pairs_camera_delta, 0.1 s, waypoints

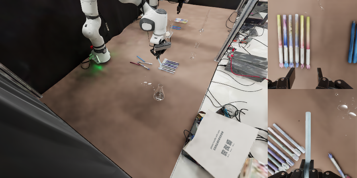R 201 -268 1020, 10 59 80, -97 22 -4, 10. L 570 -977 1544, 8 59 81, -52 71 -47, 44. Camera 840, -8 -59 -81

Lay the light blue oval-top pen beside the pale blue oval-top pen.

R: position x=+50 y=+43 z=+29 rotation rx=-3.5 ry=-19.4 rz=-26.4 grip=-9 | L: position x=+0 y=+0 z=+0 rotation rx=-0.1 ry=+0.0 rz=+0.2 grip=+1
